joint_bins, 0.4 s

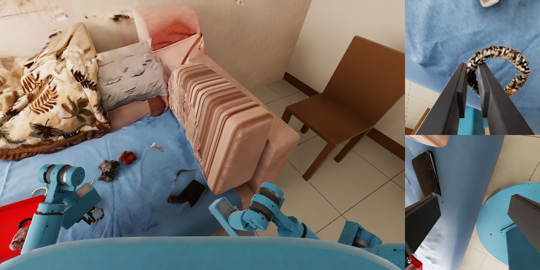R joints -76 87 38 -114 4 100 102, 310 -79 120, 32 18 -93, -68 -64 -36, 72. L joints -92 -94 98 -113 2 120 -63, 331 431 69, -10 -2 -100, 82 -56 -7, 11. Torso joints 115. Base. Camera 60 -1 859, 68 -1 -74, -1 -100 1

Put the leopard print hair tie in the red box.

128 128 128 128 128 128 128 255 114 155 86 112 92 163 152 25 128 128 128 127
